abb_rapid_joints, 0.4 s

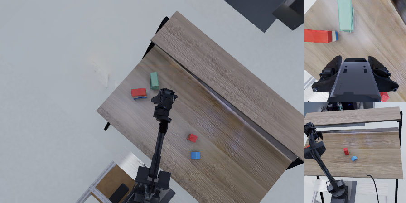R joints 27 21 -8 4 72 -21, 342 195 130, 7 9 -99, 74 -68 -1, 56. Camera 219 148 1184, 8 7 -99, 63 -78 0
MoveAbsJ [27.0,21.4,-8.0,3.7,71.8,-21.1], vmax, fine, tool0;
g_MoveTo 56.0;

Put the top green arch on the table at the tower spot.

MoveAbsJ [30.1,28.3,-15.0,2.4,72.3,-18.3], vmax, fine, tool0;
